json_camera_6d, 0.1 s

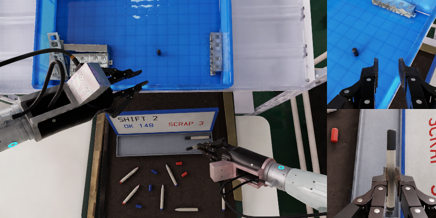R 132 134 719, -60 -12 79, -10 -97 -23, 9. L -55 -72 478, 70 -40 60, 52 85 -4, 24. Camera 871, -5 -22 -97
{"right": {"position": [0.132, 0.134, 0.719], "rotation": [-0.796, 0.218, -0.565, -0.103, -0.968, -0.229], "gripper": 0.009}, "left": {"position": [-0.055, -0.072, 0.478], "rotation": [0.490, -0.341, -0.802, 0.523, 0.851, -0.043], "gripper": 0.024}}

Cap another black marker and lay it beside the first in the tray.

{"right": {"position": [0.133, 0.132, 0.733], "rotation": [-0.839, 0.185, -0.513, -0.107, -0.978, -0.178], "gripper": 0.000}, "left": {"position": [-0.048, -0.100, 0.502], "rotation": [0.486, -0.410, -0.772, 0.578, 0.813, -0.069], "gripper": 0.024}}
